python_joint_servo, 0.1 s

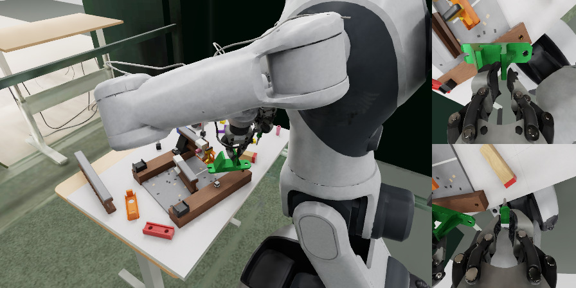R joints 14 -49 -40 -136 119 39 -47, 205 -112 148, 6 12 -99, -46 -88 -13, 13. L joints 11 -54 17 -134 19 54 -60, 207 61 156, 15 -15 -98, -72 -70 -1, 8. Camera -114 660 698, 44 -67 -60, -83 -55 0
right.servo_j([0.249, -0.854, -0.690, -2.379, 2.077, 0.687, -0.826])
right.gripper.move(0.013)
left.servo_j([0.197, -0.939, 0.297, -2.335, 0.331, 0.950, -1.052])
left.gripper.move(0.008)

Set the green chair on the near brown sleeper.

right.gripper.move(0.000)
left.servo_j([0.239, -0.953, 0.304, -2.328, 0.384, 0.959, -1.063])
left.gripper.move(0.000)
